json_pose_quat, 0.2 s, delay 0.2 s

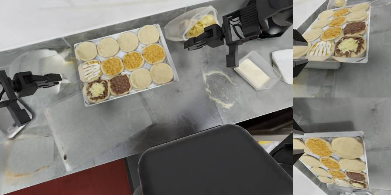R 470 -213 190, 26 69 -68, 0 70 71, 24. L 470 322 190, 27 -68 -68, 0 71 -71, 23. Camera 163 53 754, 25 -7 -97, -27 -96 0
{"right": {"position": [0.470, -0.213, 0.190], "rotation": [0.121, 0.049, 0.915, 0.383], "gripper": 0.024}, "left": {"position": [0.470, 0.322, 0.190], "rotation": [0.124, -0.052, 0.916, -0.379], "gripper": 0.023}}

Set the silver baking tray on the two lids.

{"done": true}
